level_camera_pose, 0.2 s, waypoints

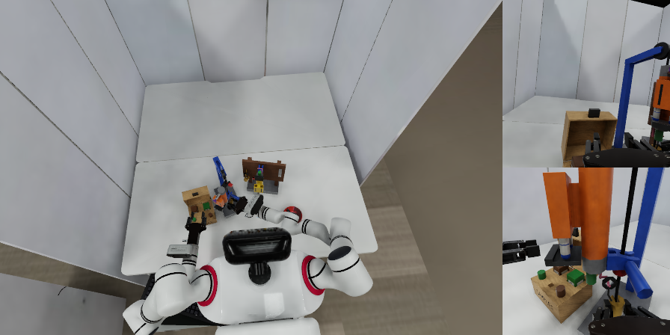R -117 1236 513, -78 44 44, 49 1 87, 22. L -263 1172 425, 5 8 100, 99 -12 -4, 43. Camera 1326, -2 87 50, 100 2 0
R471809378422544544549501587022 L434793356505508600599488496043

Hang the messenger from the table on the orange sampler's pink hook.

R469809379422544544549500587011 L430799358495521598599488507042
